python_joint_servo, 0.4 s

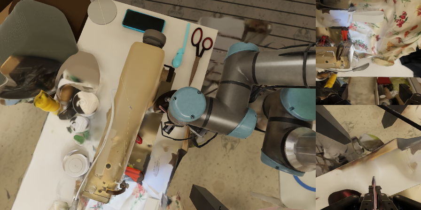R joints 91 -98 141 -133 -90 23, 323 -98 69, 1 0 -100, 37 93 0, 7. L joints 73 -127 112 -103 -83 -16, 367 296 439, 49 -2 -87, 0 100 -2, 88. Camera 358 5 841, 5 -17 -98, -95 -30 0
right.servo_j([1.585, -1.719, 2.467, -2.324, -1.572, 0.398])
right.gripper.move(0.007)
left.servo_j([1.268, -2.223, 1.954, -1.798, -1.445, -0.272])
left.gripper.move(0.088)

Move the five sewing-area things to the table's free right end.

right.servo_j([1.574, -1.841, 2.465, -2.203, -1.574, 0.680])
right.gripper.move(0.000)
